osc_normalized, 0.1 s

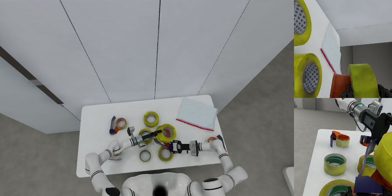R 274 -136 116, 17 86 -48, 98 -12 13, 51. L 370 -45 187, 29 -93 -23, 3 -23 97, 47. Camera 59 47 1397, 45 -2 -90, -8 -100 -2

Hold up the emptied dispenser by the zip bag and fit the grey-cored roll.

[0.000, 0.000, 0.000, 0.000, 0.000, 0.000, 0.69, -0.004, -0.002, 0.001, 0.027, -0.030, -0.010, 0.91]
